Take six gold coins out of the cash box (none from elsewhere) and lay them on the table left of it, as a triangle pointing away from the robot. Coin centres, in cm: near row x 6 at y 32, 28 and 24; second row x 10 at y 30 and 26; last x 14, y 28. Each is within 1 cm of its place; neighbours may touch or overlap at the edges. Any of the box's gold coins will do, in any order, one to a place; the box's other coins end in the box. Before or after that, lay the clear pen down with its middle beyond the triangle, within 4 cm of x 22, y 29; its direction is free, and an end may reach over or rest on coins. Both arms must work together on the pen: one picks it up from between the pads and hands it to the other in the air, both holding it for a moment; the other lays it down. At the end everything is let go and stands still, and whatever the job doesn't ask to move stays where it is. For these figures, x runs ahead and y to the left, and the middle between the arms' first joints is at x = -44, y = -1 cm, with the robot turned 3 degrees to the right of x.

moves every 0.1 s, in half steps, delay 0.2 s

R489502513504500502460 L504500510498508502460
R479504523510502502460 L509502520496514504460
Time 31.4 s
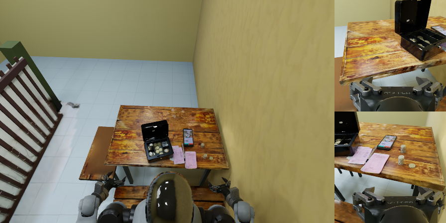C548 R591787351479558578597500526102e586744205 L429783356527555579595498469102e420738209

R464506538516504503460 L509502534494524506460
R452510548518504505460e500510508 L514502541492530508468e375476578
R463508534512502505460e522496505 L503502532496520506480e402464556
R461512530512500503467 L505508526494520506491
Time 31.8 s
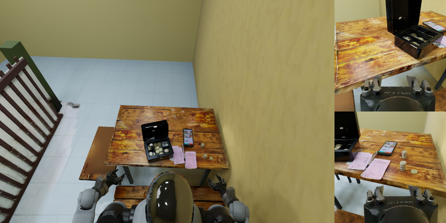C548 R586787358480551584597499524055e583747207 L432783362536559572590500456055e408738217

R456510542518502503482 L511508534490528508500
R463510532512502505493 L507502530494520506500e427464569
R465510534512502505500e511516516 L505504530494518506500e431450571
R460510548518504503500e513522523 L511508534492528508500
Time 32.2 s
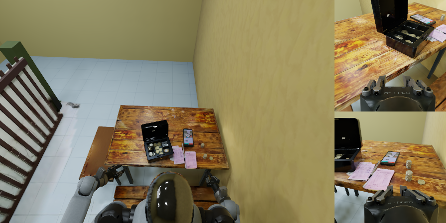C548 R578788366480541589597498523016e583750209 L434783368544564563581502441041e388732233

R461512532510500504500 L507502530496520506500
R463512534508502504500 L503506530494518504500
R460510548514504503500 L514506535492528506500e443426611
R466510536510502506500e515522527 L503502534496520506500e458430586
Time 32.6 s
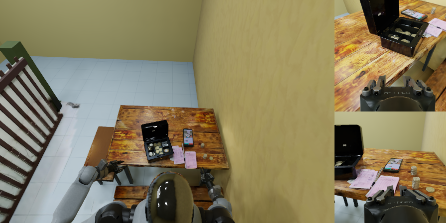C548 R572789373481531593598498520015e584754213 L436784374551568553570503429041e376723248

R468514535500504502500e527520533 L503508526492520508500
R458514546496506498500 L511508532490528508500
R464504536 L505498534496520506500
R466506538498504502500e506528540 L503504528494518508500
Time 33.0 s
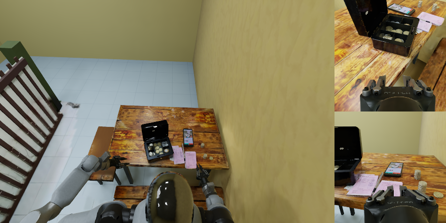C548 R565791382484527595599499517015e585760220 L439784381556573539555502417041e368709268

R464514550496506500500e506536556 L517502529492526508500
R464506538 L507496530496520508500
R468508537496504500500 L505502524494518510500
R462516548494508498500 L519498525493526512500
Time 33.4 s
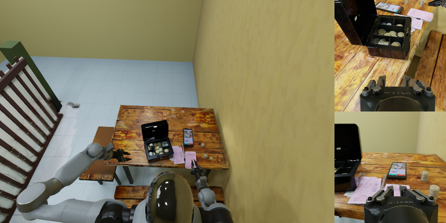C548 R558792390487528595599499513015e584768229 L443782388558577527540502409041e368691290

R466504540e510524552 L513492525496520510500
R468510539498504500500e520522555 L513490525499516512500
R464518550496504496500 L523490523497522518500
R466510538 L523484523501518512500
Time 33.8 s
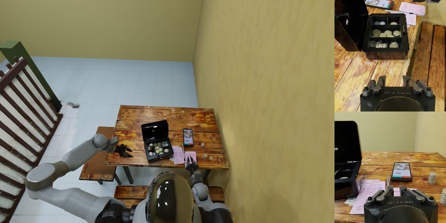C548 R552794398492531595600499509015e581773238 L446782392555582515526501403041e373679307

R478514537496504500500 L517488519498516510500
R484522543492504500500e513516561 L517492513497518514500
R480518543494502500500e525514567 L523482521501520514500
R491510526 L511490512500510506500
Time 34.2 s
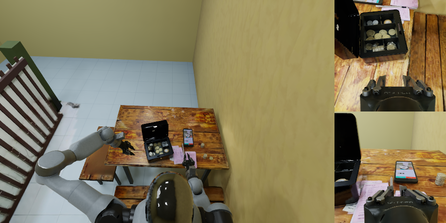C548 R547798407495534594600499506015e579778248 L450779395548588506512501401041e380672318

R491514518496500500500 L508494508500508506500
R497516520494500500500e524502537 L508494506498510506500
R497514520494500500500e532500541 L512492507498510506500
R501512518 L506494508500506506500
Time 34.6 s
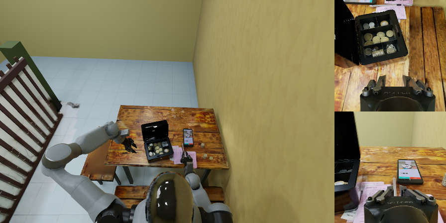C548 R545800412496537593600500505015e582780257 L453777398543590502503501400041e385668325

R497510514496500498500 L506494506500506504500
R498510510 L506494504500506504500
R496506510e529496527 L506496506500506504500
R498510510496500500500e537494530 L506496504
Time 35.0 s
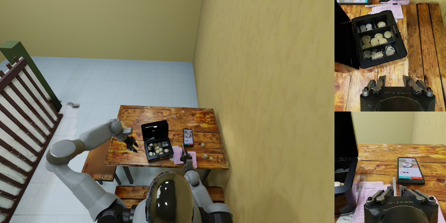C548 R545802416496540592600499505015e585780263 L455776399540592499498500400041e389666328

R501508512 L504496506500504504500
R498506508 L504496504
R498506502 L502498502
Re512496507
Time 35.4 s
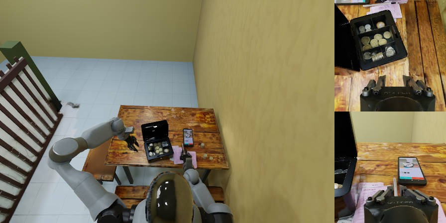C548 R544803418496541591600499505015e589779267 L456775399537593498494500400041e391665330

Re512496507
hold
hold
hold
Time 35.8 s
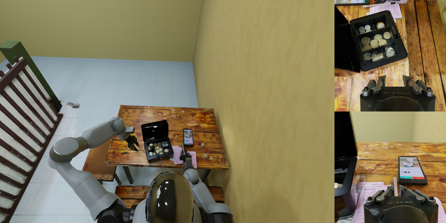C548 R544804418496541591600499505015e591779268 L456775400537593498494500400041e391664330

R502506498
R502510498
R502510496
R500514496e520494507
R500514498e524492509
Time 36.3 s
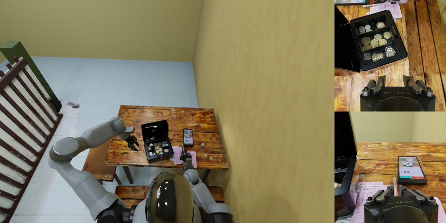C548 R545804418496541591600499505015e591779268 L456775400537593498494500400041e391664330

R502510500
R500508500
R498510500
R498512500
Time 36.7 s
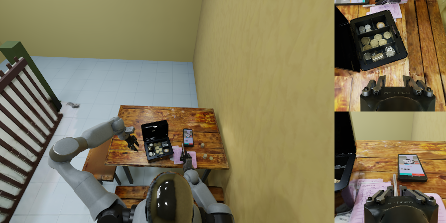C548 R545806418496541591600499505015e594778269 L456775400537593498494500400041e391664330

R500512500e512496505
R498512500e514496507
R500514498
R498516498
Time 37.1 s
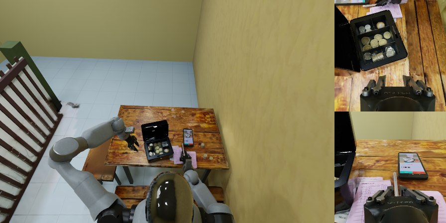C548 R545808418496541591600499505015e595777270 L456775400537593498494500400041e391664330

R500518496
R500500500500500500500
hold
hold
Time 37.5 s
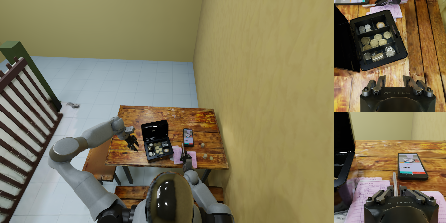C548 R545809418496540592600499504015e596777270 L456775400537593498494500400041e391664330

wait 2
R500502500500500500485
R500502500500500500485
R500502500500500500493
R500502500500500500493
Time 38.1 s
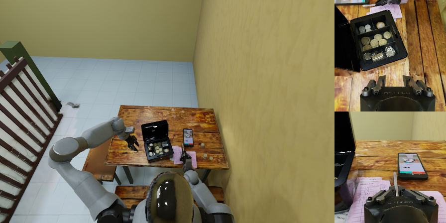C548 R545809418496540592600499505008e596777270 L456775400537593498494500400041e391664330

R500502500500500500493
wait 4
R500480500 L510500504502508502500
R500458500 L520500505504516504500
R486434499508498502493 L530498507504524504500
R472422499514498501493 L532498507504526506500
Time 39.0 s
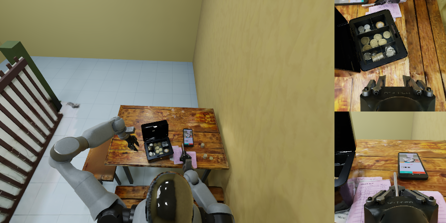C548 R544808418496541591600499505008e595777270 L457775400536593498491501400041e393664332

R466428496512498499493 L532498509506524506500
R452440490512496501493 L532498507506524506500
R443446488514494501493 L532500507504526506500
R441452487512494501493 L534498506504526506500
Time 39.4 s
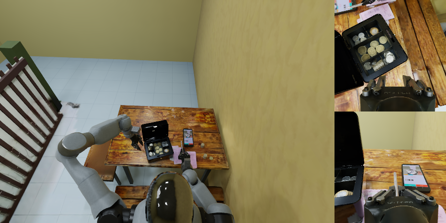C548 R539795417495535594600498506008e595778270 L463775401531595495473504404041e399662337

R437466481506492502493 L532498509506524506500
R429476477502490502493 L532498507506524506500
R431482479502490502493e497502516 L532500507504524506500
R431484479502490502493e501500518 L532500507504526506500
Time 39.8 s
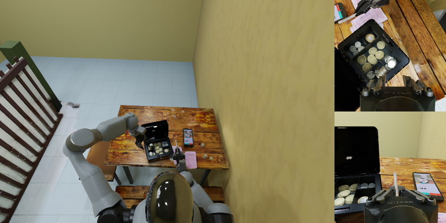C548 R527789414490530595599498511008e592779271 L469775403525597494456506410041e406660342

R431486477502488500493 L532498509504526506500
R431488477502488500493 L532498507504524506500
R431488477502488502493 L534498508506524506500
R429490477500488502493 L534500506506526506500
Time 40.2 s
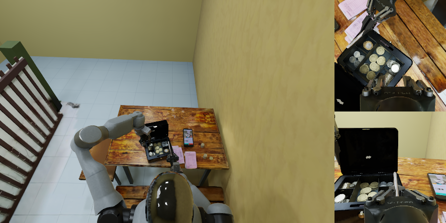C548 R513787409483529594598499519008e590779273 L475775404519598493440506420041e413659346

R431490477500490500493 L534500506504526506500
R459490488502494500493e503498524 L538500508504530506500
R488494497e519494523 L544500510506534508500
R504494504 L548502510508536510500
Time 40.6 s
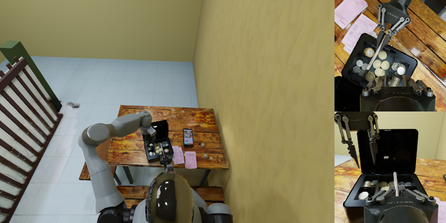C548 R500786404475529592597499526008e587780275 L482775406513599494425505434041e421658350

R500494502 L548504510508538510500
R500494500 L548508510506536508500
R500494500e517494517 L545510512506534508500e539518518
R502496500e519492521 L528506507504522504500e517518513
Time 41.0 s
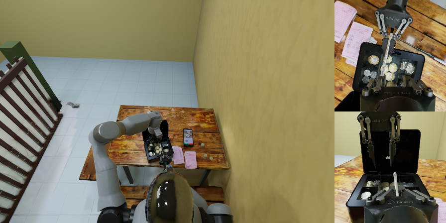C548 R499786404475529592596499526008e589780278 L491775408504600497410502456041e432658353

R500492502 L518514499500510500500
R500494500 L510522502
R500494500 L512526499500504500500
R500494500 L508520502502506502500
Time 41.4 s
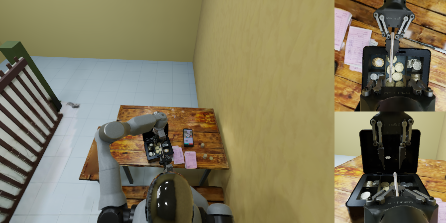C548 R499786404475529592596499526008e591779280 L496778410501600499405501468041e436661356

R500494500e515494515 L506516500e492524508
R500494500e517492519 L506514498e488528509
R500494502 L508514498500502498500
L508510502
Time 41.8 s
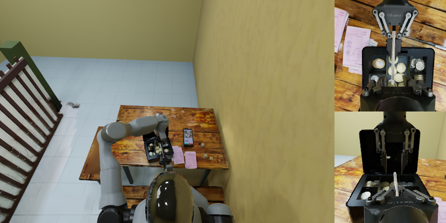C548 R499786404475529592597499526008e592778281 L497782410500600500404500471041e437664358

L508512500500504500500
L506510498
L504504498e494514504
Re508496510 Le492514502
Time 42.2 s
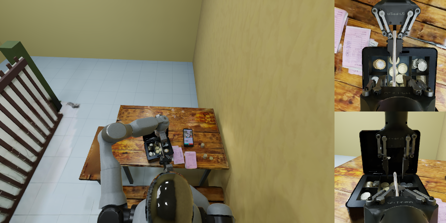C548 R499786404475529592596499526008e593778283 L498784411500600501404500473041e437667358

Re508496508 L504502498
hold
hold
hold
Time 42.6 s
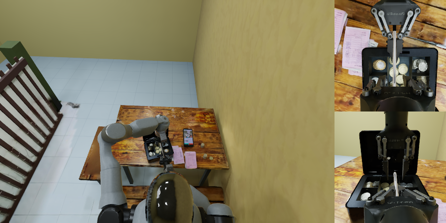C548 R499786404475529593597499526008e594777284 L498784410500600501404500473041e436668359

L504500500500500500460
L502500500500500500460
L502500500500500500473
L502500498500500500493
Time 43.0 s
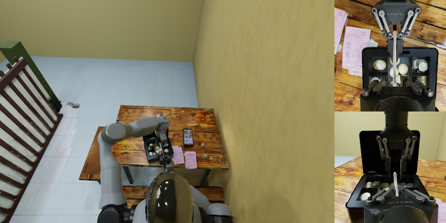C548 R499786404475529593597499526008e594777284 L498784410500600501404500473018e436668359

L502500498500500500494
L502500498500500498494
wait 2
L504498500
L504498500
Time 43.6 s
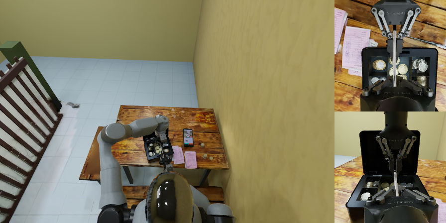C548 R499786404475529593596499526007e594777284 L498784410500600501404500473007e436668359

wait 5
R500500500500500500533
R500500500500500500533
R508482490502502502526
R515462477504506502509
R543470486502516500500 L484500499498494502494
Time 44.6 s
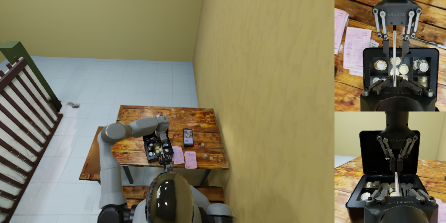C548 R499785404475528593597499526034e594777283 L499784410500600501404501473007e436668359

R564488501498522500500 L470500497498490500494e470512497
R574496509498526500500 L460502502500488500494e460514494
R544498504498516500500 L476504497500492500494
R542500506498514500500e502500498 L468504493498488500494
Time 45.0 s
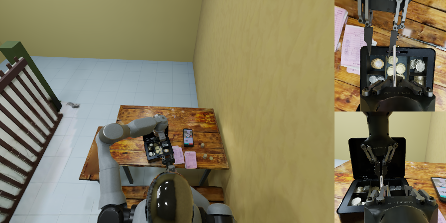C548 R510780403487527595599499514039e594778280 L495784410501600500405501469007e433669358

R565502511498522500500e500500498 L446502496498480500494
R575500515500526500500 L428500499500476500494
R546502508498516500500 L454502496500486500494
R516506503 L454502492498486500494
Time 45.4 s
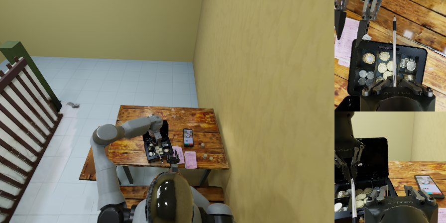C548 R521780404500528596600499500039e593778278 L486784410501600500409501458007e425670356

R506504500 L440502493498478498494
R504502500 L424502497498474500494
Re513494513 L428504493498476500494
Re515494517 L430502493498476498494
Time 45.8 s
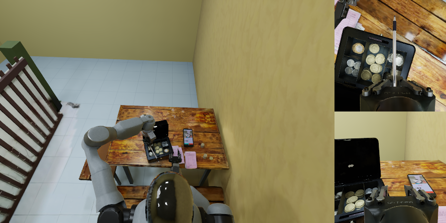C548 R525780405504529596600499496039e593778278 L475784410503600499416502446007e416669352

L430502493498476498494
L430502495498476500494
L428502493498476500494
L430502493498476500494
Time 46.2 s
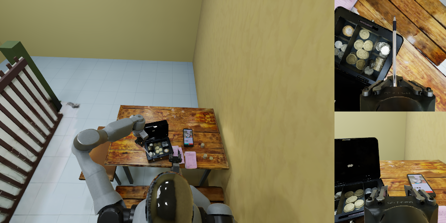C548 R525780405505529596600499495039e594778279 L461784409504600499427502432007e407670347

L430502495498476498494
Re511496512 L428502497498476498494
Re513494513 L426504497498474500494
L428504503498474500494
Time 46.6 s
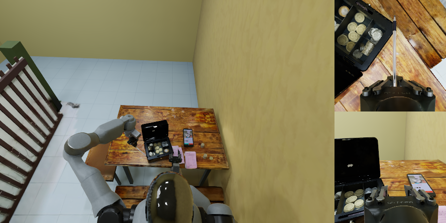C548 R525780405505529596600499495039e595778279 L447784408506600498439502421007e399671341

L426506507498474500494
L428508509498476500494
L433514519498476498494
L433518529498474498494
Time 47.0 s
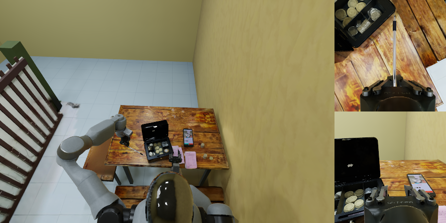C548 R525780405505529596600499495039e596777281 L433784409507600499454502411007e393673336

L433520529498474500494
Re509496512 L450524542498474500494
Re511494514 L464530554498472500494
L470528557498476500494
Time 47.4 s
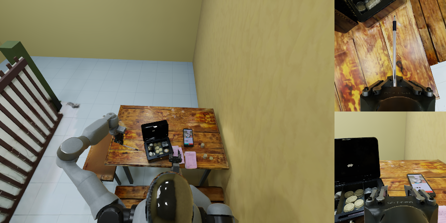C548 R525780405505529596600499495039e596777281 L421787415509600499471502404007e393676337

L475530559498476500494
L479534561500474500494
L480532555500476500494
L481518533500484500494
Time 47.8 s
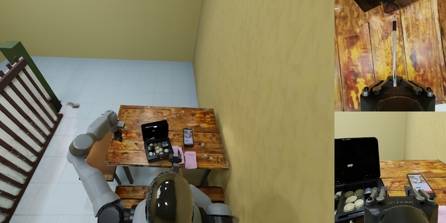C548 R525780405505529596600499495039e597776283 L417794426511599499488500401007e400683345

L487522519500492502494
L492530510
Re508496510 L498534506498498500494
Re509496512 L496526506
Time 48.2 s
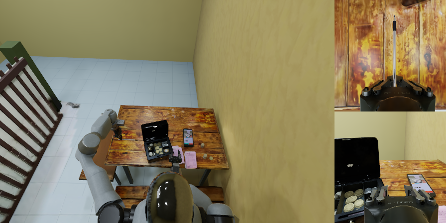C548 R525780405505529596600499495039e597776283 L415799433511599500497501400007e405689350

L496520506
L496518502500498500494e514502509
L496516502e514500509
L490514500
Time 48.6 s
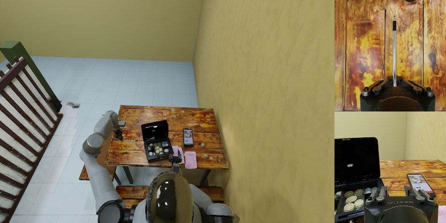C548 R525780405505529596600499495039e598776284 L416804434511599500498500400007e408693352

L494512502
L496516500
L496512500500498500494
L496508500
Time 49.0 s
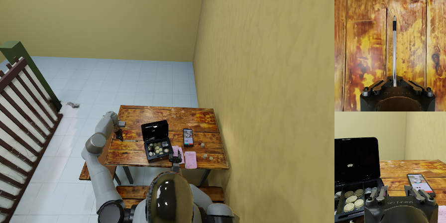C548 R525780405505529596600499495039e598776284 L415806435511599500498500400007e410693354

L496504498
L498502498
hold
hold
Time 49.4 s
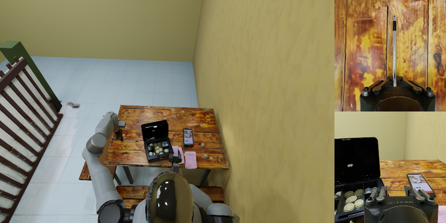C548 R525780405505529596600499495039e598776284 L415807435511599500499501400007e411694354

L498502498
L498502498
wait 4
L500502498498500500531
L500502498498500500531
L500500500500500500524
L500498500500500500507
L502500500
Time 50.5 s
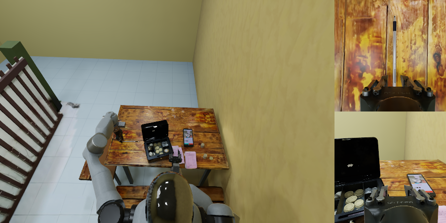C548 R525780405505529596600499495039e598776284 L414807435511599499499500400033e411695354

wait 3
L502478500
L502456500
L523438481
L544438458500500504500
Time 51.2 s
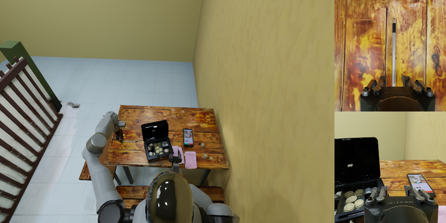C548 R525780405505529596600499495039e598776284 L415805435511599499499500400037e410692353

L564458447
L566480445498504502500
L554488446
L554484450498504502500
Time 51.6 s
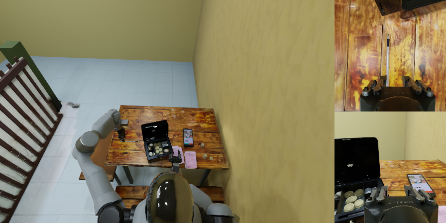C548 R525780405505529596600499495039e598776284 L424793428510600501501501400037e404680348

L554484452500504504500
L554484452
L554484450
L556484453498502502500
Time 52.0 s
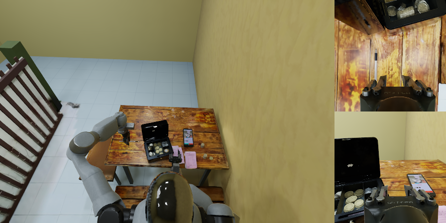C548 R525780405505529596600499495039e598776284 L435790419507600501500501400037e401674345

L558484457
L565484467500502502500
L569486475e531472513
L571488479500502502500e539470516
